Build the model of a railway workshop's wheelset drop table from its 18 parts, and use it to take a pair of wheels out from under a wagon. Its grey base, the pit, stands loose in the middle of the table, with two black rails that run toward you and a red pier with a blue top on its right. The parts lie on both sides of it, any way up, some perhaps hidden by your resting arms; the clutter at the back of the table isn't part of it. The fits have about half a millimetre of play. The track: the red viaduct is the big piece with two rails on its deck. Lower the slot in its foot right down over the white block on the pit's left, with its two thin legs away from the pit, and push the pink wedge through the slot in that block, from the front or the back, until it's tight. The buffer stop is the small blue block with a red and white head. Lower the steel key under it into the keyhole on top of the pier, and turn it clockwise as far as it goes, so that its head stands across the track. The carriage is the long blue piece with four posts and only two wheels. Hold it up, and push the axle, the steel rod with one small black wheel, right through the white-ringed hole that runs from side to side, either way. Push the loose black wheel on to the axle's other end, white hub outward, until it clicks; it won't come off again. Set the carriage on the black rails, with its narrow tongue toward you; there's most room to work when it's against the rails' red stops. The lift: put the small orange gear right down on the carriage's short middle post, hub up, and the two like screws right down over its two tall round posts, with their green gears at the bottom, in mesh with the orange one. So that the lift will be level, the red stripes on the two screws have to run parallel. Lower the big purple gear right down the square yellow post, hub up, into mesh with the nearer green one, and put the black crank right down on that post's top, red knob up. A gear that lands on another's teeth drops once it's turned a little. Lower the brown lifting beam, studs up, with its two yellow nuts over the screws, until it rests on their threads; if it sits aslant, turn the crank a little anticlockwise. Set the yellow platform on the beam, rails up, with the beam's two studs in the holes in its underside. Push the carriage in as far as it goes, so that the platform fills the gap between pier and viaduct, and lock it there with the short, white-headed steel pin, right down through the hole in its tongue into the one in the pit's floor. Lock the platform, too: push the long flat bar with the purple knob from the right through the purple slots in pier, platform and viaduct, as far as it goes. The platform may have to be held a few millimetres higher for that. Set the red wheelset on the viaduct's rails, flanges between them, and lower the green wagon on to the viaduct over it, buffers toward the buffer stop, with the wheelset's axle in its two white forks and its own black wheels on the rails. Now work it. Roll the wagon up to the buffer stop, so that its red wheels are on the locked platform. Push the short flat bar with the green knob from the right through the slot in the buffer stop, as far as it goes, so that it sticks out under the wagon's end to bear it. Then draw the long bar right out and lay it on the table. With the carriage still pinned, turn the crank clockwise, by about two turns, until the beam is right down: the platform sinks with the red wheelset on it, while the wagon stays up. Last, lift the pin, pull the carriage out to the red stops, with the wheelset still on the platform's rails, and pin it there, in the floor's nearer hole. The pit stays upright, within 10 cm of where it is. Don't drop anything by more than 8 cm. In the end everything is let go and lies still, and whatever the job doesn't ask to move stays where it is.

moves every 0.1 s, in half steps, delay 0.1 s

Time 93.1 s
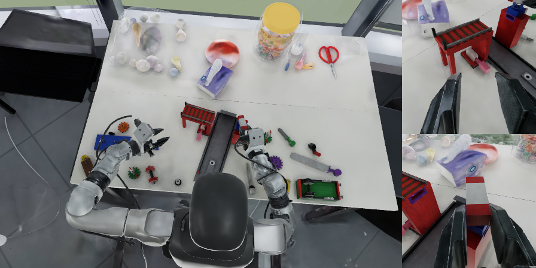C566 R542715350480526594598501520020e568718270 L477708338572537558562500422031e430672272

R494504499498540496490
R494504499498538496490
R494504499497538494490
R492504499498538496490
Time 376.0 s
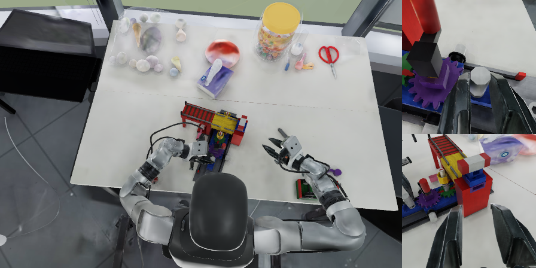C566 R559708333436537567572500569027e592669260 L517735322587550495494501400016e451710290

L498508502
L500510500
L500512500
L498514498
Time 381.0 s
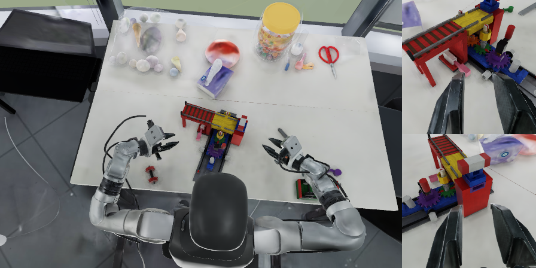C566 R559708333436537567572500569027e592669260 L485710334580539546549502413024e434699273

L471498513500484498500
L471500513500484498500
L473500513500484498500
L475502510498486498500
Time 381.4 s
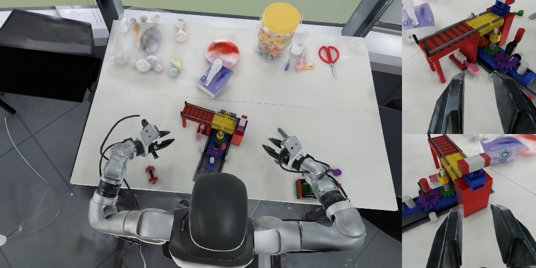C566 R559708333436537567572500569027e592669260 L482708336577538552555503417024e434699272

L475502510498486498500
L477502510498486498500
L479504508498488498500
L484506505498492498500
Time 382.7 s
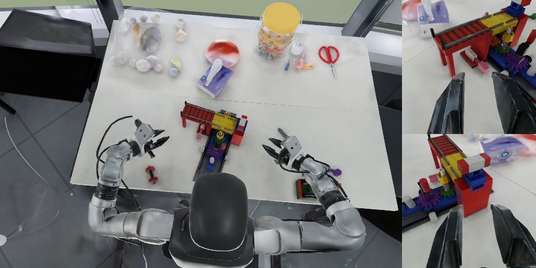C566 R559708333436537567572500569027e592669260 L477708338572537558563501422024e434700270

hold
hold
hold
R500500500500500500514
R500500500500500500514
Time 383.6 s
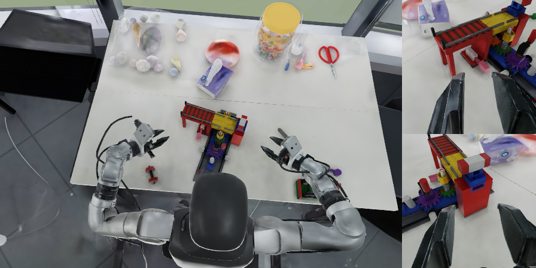C566 R559708333436537567572500569041e592669260 L477708338572537559563501422024e434700270

R502500504e500500500
R507496513502506500500e500504502
R517494527504514498500e502508504
R528490542506524497500e503512506
R537480557510532497500e503516510
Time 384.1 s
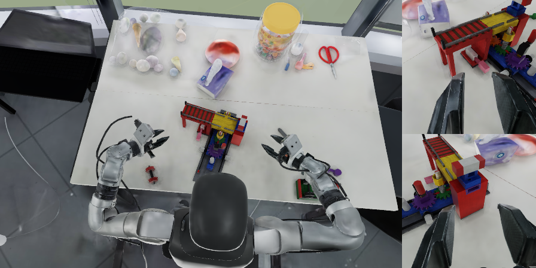C566 R560708335439537570575499566041e592670261 L477708338572537559563501422024e434700270

R550472566512538497500e503520512
R563468571512546499500e503524514
R577462573512554501500e501528516
R591458568512560503500e501532516
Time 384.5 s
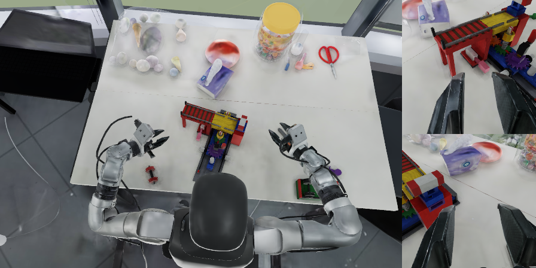C566 R569704347458532585588494546041e593674263 L477708338572537559563501422024e434700270

R604456559511566505500e499534516
R617456546509570507500e497534516
R627462528505574512500e497536516
R635476508501578514500e495538514
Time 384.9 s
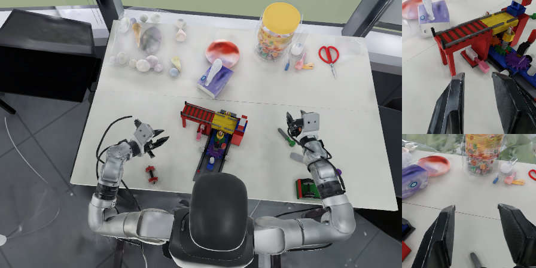C566 R586698356493527596600496508041e592681266 L477708338572537559563501422024e434700270

R637490487496578518500e493538513
R633506466490578521500e491538513
R626524446484576526500e491538511
R614544429480572528500e489538509
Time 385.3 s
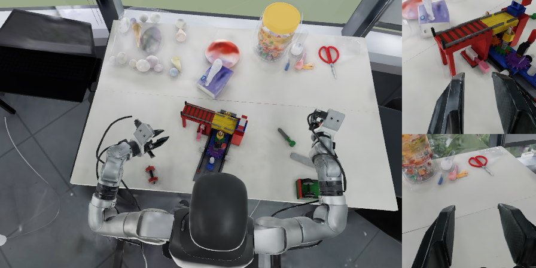C566 R609699354536533587592506460041e591688269 L477708338572537559563501422024e434700270

R597560417475566530500e489538507
R578570408471560531500e487536507
R559578402467552531500e486534505
R541580402467546531500e486532503
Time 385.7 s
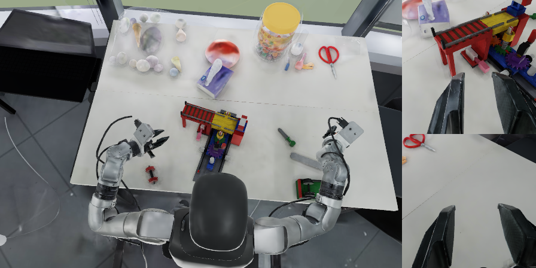C566 R625711340558554561566512426041e589696270 L477708338572537559563501422024e434700270

R525578403467538529500e486530501
R510574411468530527500e486528501
R501566420470524523500e486524501
R496554432474518520500e488518501
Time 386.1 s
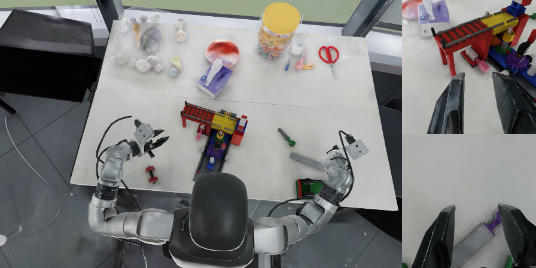C566 R629726323556575534545507411041e586701271 L477708338572537559563501422024e434700270

R493542446477512516500e492514501
R492532461483506512500e494510501
R494518476488502505500e496506500
R497506488494500501500e498504500
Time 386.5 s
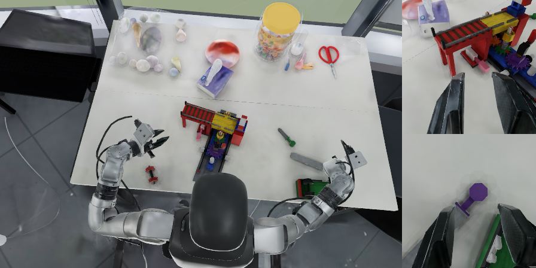C566 R627734314550585519536500407041e584704271 L477708338572537559563501422024e434700270

hold
hold
hold
hold
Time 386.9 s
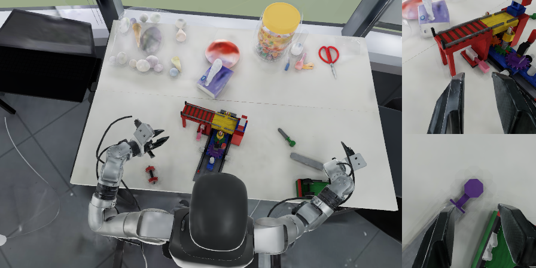C566 R627734313549585518535499406041e584704271 L477708338572537559563501422024e434700270

R500496502
hold
hold
R504502504
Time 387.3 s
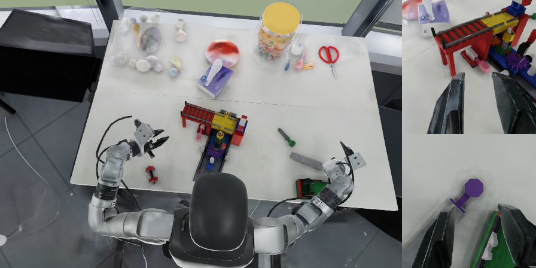C566 R627734313549585518536498407041e584704271 L477708338572537559563501422024e434700270

R506508503
R510512503
R512512501
R514514501
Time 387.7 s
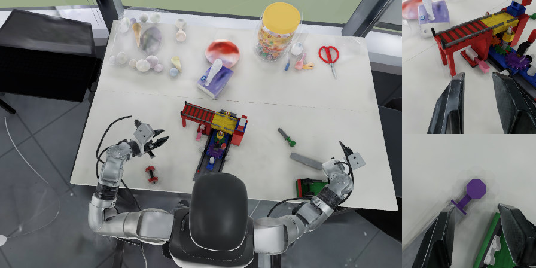C566 R628736313549585518537498407041e584704271 L477708338572537559563501422024e434700270

R510510501
R508504499
R504500502
R504498500
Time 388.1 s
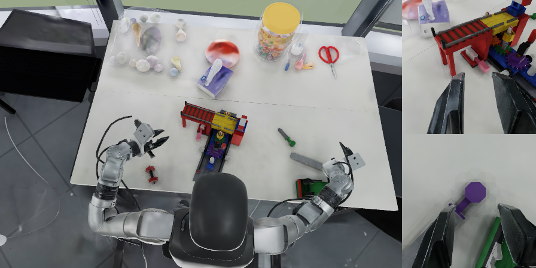C566 R629738313549585518537498407041e584704271 L477708338572537559563501422024e434700270

R504496502
R504496502
hold
hold
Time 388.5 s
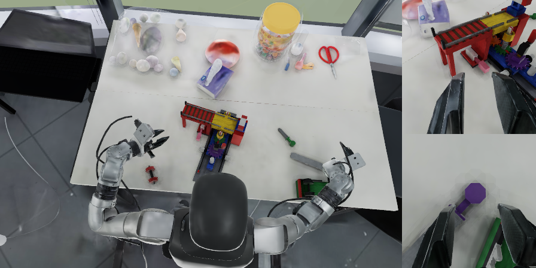C566 R629738313550585517537498407041e584703271 L477708338572537559563501422024e434700270

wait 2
R506512501
R512520505
R512520503
R510518501
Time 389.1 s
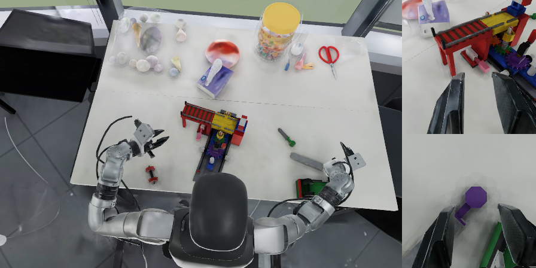C566 R630739314550585518537498407041e585703271 L477708338572537559563501422024e434700270

R508518501
R510516503
R510516503
R506512499
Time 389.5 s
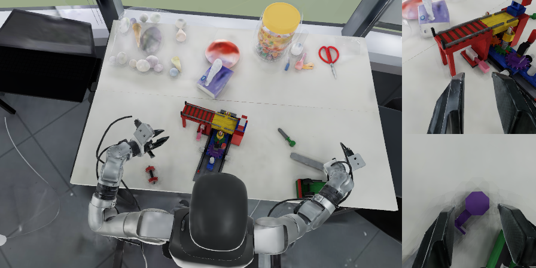C566 R632742315550585518537498407041e585702272 L477708338572537559563501422024e434700270

R506512499
R506512501
R506512499
R504506500
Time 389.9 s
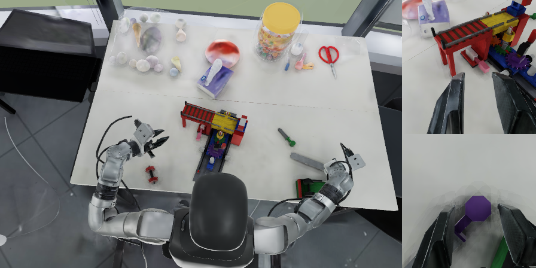C566 R633744315550585518537498407041e585701273 L477708338572537559563501422024e434700270

hold
hold
hold
R500500500500502500470
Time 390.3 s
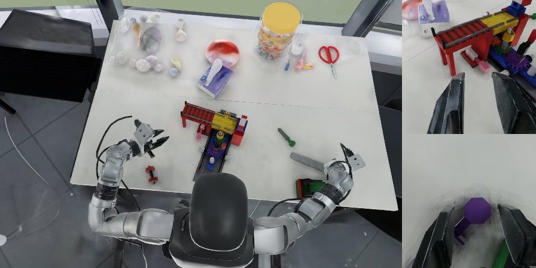C566 R633745315550585517536498407041e585701273 L477708338572537559563501422024e434700270

R500500500500502500470
R500500500502500500482
R498502500500500500488
R498486500500500500488
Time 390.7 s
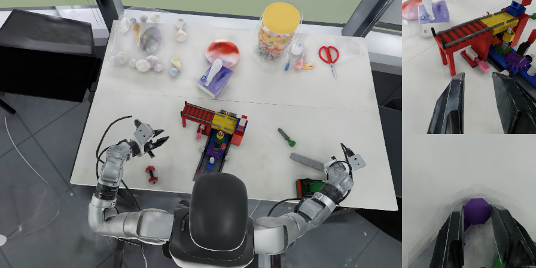C566 R634744315550585518536498407024e585701273 L477708338572537559563501422024e434700270

R498470500500500500488
R496452502
R498438504
R499454506
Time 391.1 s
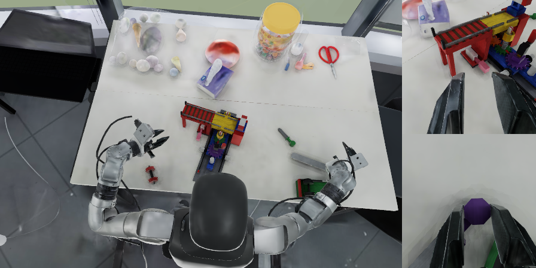C566 R633740314551585516536496407024e586700273 L477708338572537559563501422024e434700270

R498478504
R498492504
R500494504
R500494502
